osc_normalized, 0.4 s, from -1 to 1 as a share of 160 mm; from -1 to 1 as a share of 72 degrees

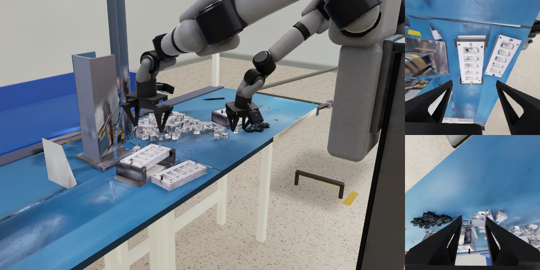R 422 -132 44, 20 -9 -98, 46 89 1, 43. L 491 249 146, 0 0 -100, -99 -12 0, 89. Camera -277 1014 537, 56 -75 -36, -80 -60 1

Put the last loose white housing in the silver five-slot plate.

[-0.147, -0.599, -0.003, -0.127, -0.325, 0.147, 0.28, 0.000, 0.000, 0.000, 0.000, 0.000, 0.000, -0.98]
